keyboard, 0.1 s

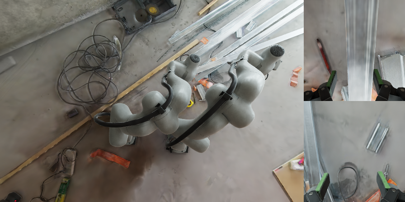R 730 1084 413, 25 96 9, 31 1 -95, 91. L 233 1239 388, -9 99 -6, -41 2 91, 74. Camera 1303, 0 99 16, 100 0 0

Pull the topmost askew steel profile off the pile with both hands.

L> x40
